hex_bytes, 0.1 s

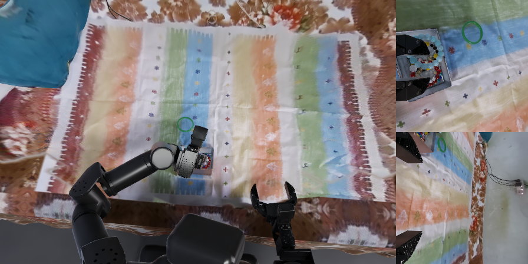R 286 1159 294, -6 30 95, 100 -3 8, 82. L 21 1243 416, 15 90 42, 95 0 -33, 9. Camera 1357, 2 92 38, 100 -2 0

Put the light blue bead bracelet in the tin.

8008008008008008000007C37FD84E800800800FFF
